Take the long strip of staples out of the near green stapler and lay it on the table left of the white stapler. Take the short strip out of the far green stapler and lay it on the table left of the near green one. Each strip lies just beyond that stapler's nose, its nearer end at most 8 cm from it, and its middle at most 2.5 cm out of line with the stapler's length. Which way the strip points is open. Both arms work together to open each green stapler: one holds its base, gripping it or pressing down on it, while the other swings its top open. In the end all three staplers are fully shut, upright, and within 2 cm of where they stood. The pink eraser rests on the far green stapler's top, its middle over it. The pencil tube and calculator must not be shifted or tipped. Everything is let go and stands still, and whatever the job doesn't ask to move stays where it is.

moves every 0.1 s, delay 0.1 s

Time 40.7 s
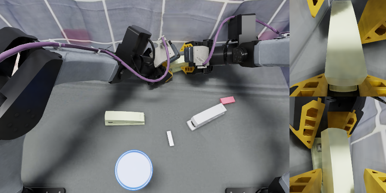C565 R531630347421554529492444582046 L522638343576559527534498406032

R498502497
R499501497
R500501497
R500502497
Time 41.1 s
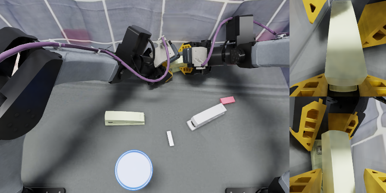C565 R530631348420553529491443582046 L522638343576559527534498406032

R501503497
R501503497
R501503497
R501502498
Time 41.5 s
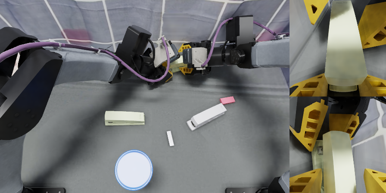C565 R530631347420553528491443582046 L522638343576559527534498406032

hold
hold
hold
R500500500499500500483
R500500500499500500483
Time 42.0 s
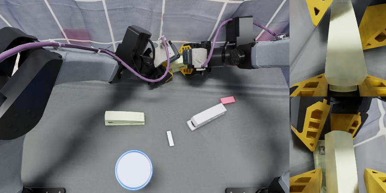C565 R530631347420553528491443582042 L522638343576559527534498406032

R500500500499500500490
hold
hold
hold
R500499501500500500506
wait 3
R501497501499501501500
R501495501498503501500
R503491502496505503500
R505486503494508505500
R508480504492510513500
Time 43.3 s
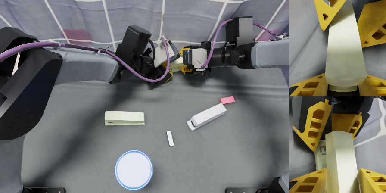C565 R530632347420553528491444582033 L522638343576559527535498406032

R511474505490511520500
R513469506488513529500
R517465509486514534500
R520463512483515535500 L498502500
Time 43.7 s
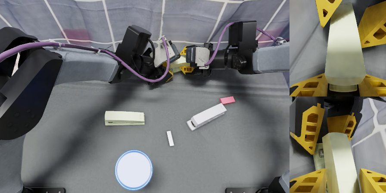C565 R531630346415542531507451587035 L523638342578558525532498405032

R523462516481516532500 L496504502
R522474517481515523500 L497501502
R520481516481513516500 L497501502
R516487514484511510500 L497501502
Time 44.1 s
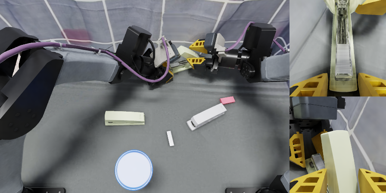C565 R536622348409524534528475593032 L522638342577558526534496406032

R513491512488509506500 L497501501
R509493510492507504500 L497501501
R508494510495507502500 L497501501
R507495509496506501500 L497501501
